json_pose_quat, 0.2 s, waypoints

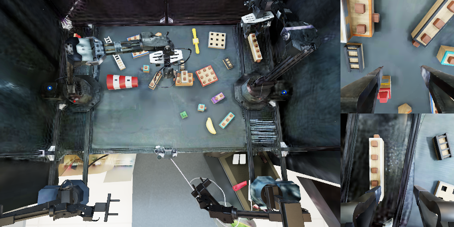R 285 -448 113, -25 -6 -97, -18 98 -1, 52. L 119 6 113, 0 2 -100, -13 99 2, 48. Camera -310 -5 1035, 19 -1 -98, -1 -100 1
{"right": {"position": [0.285, -0.448, 0.113], "rotation": [0.131, 0.091, -0.987, 0.018], "gripper": 0.052}, "left": {"position": [0.119, 0.006, 0.113], "rotation": [0.003, -0.067, 0.998, 0.011], "gripper": 0.048}}

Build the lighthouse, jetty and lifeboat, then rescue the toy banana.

{"right": {"position": [0.278, -0.445, 0.116], "rotation": [0.120, 0.094, -0.988, 0.017], "gripper": 0.053}, "left": {"rotation": [0.003, -0.067, 0.998, 0.012]}}
